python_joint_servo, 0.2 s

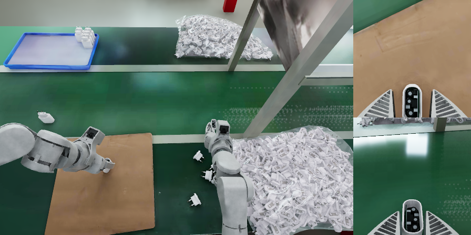R joints -65 7 2 -109 -2 -60 -8, 678 -248 31, 80 -11 -58, -14 -99 0, 30. L joints -14 61 96 -106 -123 58 40, 515 205 50, 24 -11 -97, -42 -91 0, 49. Camera 246 -31 810, 52 -6 -85, -5 -100 4
right.servo_j([-1.127, 0.116, 0.026, -1.902, -0.043, -1.043, -0.138])
right.gripper.move(0.030)
left.servo_j([-0.250, 1.072, 1.678, -1.845, -2.155, 1.008, 0.702])
left.gripper.move(0.049)

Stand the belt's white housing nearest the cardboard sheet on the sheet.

right.servo_j([-1.116, 0.118, 0.024, -1.937, -0.044, -1.089, -0.140])
right.gripper.move(0.023)
left.servo_j([-0.287, 1.088, 1.676, -1.861, -2.203, 1.031, 0.730])
left.gripper.move(0.050)
